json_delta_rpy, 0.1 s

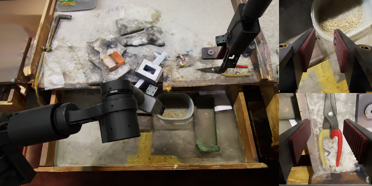R 656 -269 63, 6 0 -100, 100 -4 6, 47. L 507 -42 -3, 30 -21 -93, -43 -90 7, 27. Camera 232 -34 656, 45 7 -89, 6 -100 -4

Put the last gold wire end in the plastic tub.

{"right": {"grip": 0.56}, "left": {"position": {"x": -4.8, "y": 20.9, "z": -8.8}, "rotation": {"roll": -0.3, "pitch": 1.3, "yaw": 3.8}, "grip": 0.34}}
